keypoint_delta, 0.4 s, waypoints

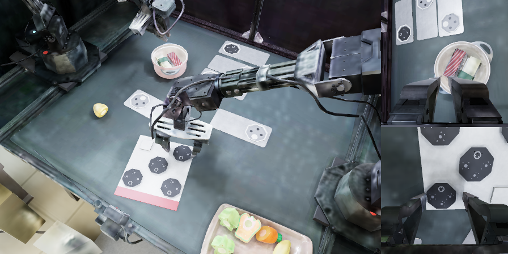R -27 665 413, -1 100 1, -96 -2 26, 57. L -76 571 768, 47 88 2, -52 30 -80, 10. Camera 683, 0 81 59, 100 0 0

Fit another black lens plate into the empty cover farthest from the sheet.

R503504499507499496498501499 L500500500502498504498501496
